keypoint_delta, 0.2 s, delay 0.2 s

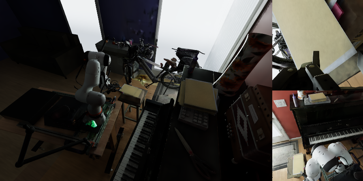R -216 1092 1141, 77 59 23, -56 81 -20, 53. Camera 1102, 0 70 71, 100 0 0

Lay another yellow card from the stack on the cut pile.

R500508504502493508498502508
